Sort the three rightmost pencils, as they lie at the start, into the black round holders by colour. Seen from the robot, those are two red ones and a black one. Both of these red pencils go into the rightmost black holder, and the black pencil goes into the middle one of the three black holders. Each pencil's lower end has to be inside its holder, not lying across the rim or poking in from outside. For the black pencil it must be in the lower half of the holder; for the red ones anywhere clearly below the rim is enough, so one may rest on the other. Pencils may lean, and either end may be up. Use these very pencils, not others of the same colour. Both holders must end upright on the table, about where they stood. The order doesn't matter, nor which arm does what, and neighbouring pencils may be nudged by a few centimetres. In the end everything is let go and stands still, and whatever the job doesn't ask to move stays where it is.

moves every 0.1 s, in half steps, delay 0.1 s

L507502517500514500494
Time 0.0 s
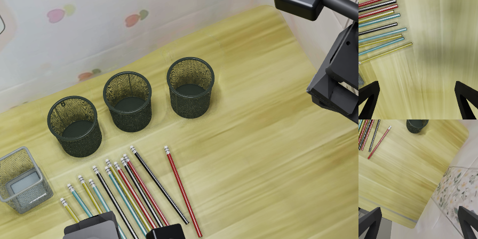C565 R548622316489595529552480583089e613559258 L480679268501600502531502405089e443593199

R504504499 L516502533499530502494
R504504499 L519506549499538504489
L522508552499540504493
L524512555499540504490e512504553
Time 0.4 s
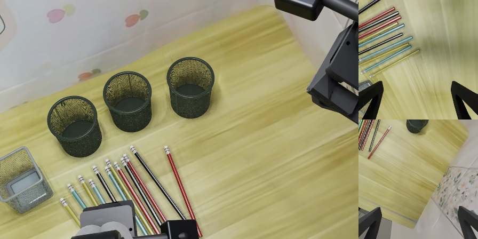C565 R548622316489595529552480583089e613559258 L483680275501600502511502401078e444595204

L526516553499540504494e513506553
L526518560501542504491
L525520562501542503494
L524526559499540502490
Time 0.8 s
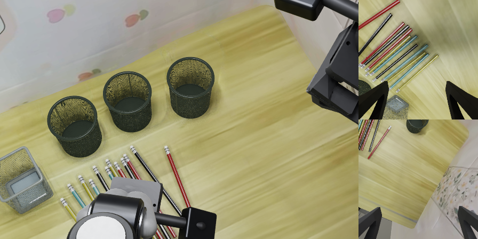C565 R548622316489595529552480583089e613559258 L488685285499600501482501402066e446598215

L524526561501540504494
L527534556499540504490
L530536555499540502494
L525536555501540503490
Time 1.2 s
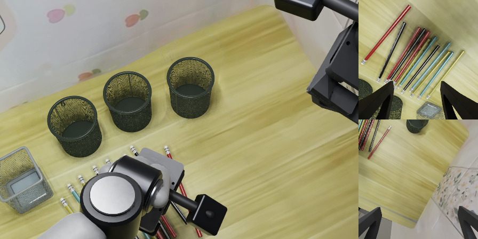C565 R548622316489595529552480583089e613559258 L494691299498600503451501413051e451604226

L525536551501540503494
L526538549499540502490
L524538548501540503494
L522540546502540501494
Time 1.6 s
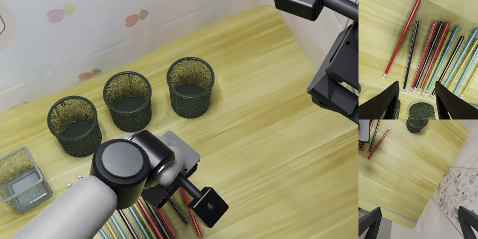C565 R548622316489595529552480583089e613559258 L497699308496600503428499431039e457611235

L522540541502540501500
L519538536502538501500
L519536532502538501500
L514522520501524498500
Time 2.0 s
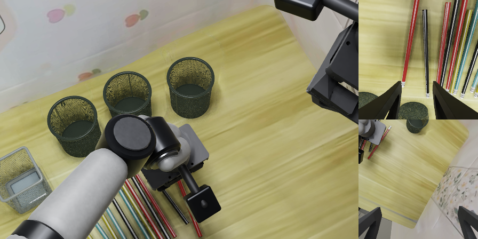C565 R548622316489595529552480583089e613559258 L500705315497600505413500451036e463616242

L511522512501514498500
L505524510502514501500
L503530510502512501500
L506524506500510500500
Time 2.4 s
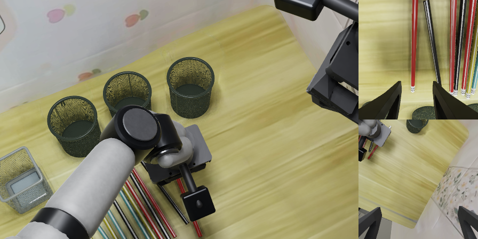C565 R548622316489595529552480583089e613559258 L502710317497600506407500462036e468619246

L506516508500508500500
L502514507
L501512504
L498514499
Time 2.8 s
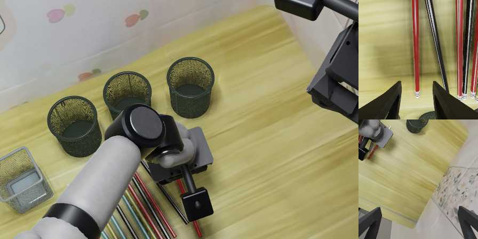C565 R548622316489595529552480583089e613559258 L502713318498600506406500467036e471621248

L498514499
L499514502
L499510502
L499504502
